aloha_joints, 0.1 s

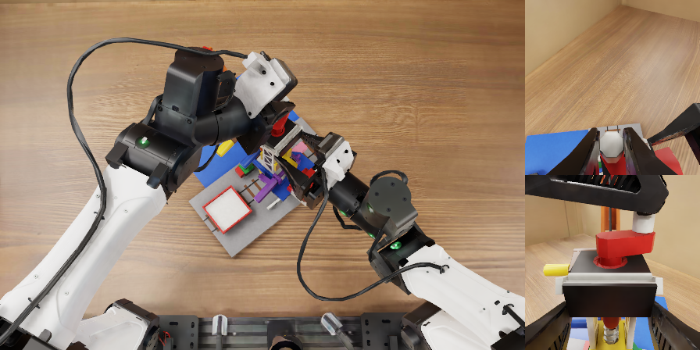R joints 31 71 18 50 -16 -1, 291 -22 221, 69 72 -6, 72 -69 -1, 54. L joints -27 80 69 -22 26 16, 337 -6 293, 46 -74 -49, -85 -53 1, 15. Camera 29 21 890, 31 1 -95, -1 -100 -1
[-0.478, 1.404, 1.205, -0.392, 0.461, 0.286, 0.17, 0.538, 1.243, 0.308, 0.872, -0.272, -0.010, 0.60]

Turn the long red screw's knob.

[-0.439, 1.398, 1.198, -0.396, 0.498, 0.317, 0.13, 0.538, 1.243, 0.308, 0.872, -0.272, -0.010, 0.54]
